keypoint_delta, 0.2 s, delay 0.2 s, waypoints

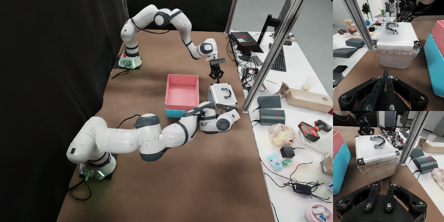R 417 1063 793, 35 67 65, 92 -10 -38, 25. L 424 1075 1158, 20 64 -74, -97 5 -23, 4. Camera 1180, 0 78 62, 100 0 0

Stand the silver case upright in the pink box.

R522515499497494508505492506 L506499495498501501506501504
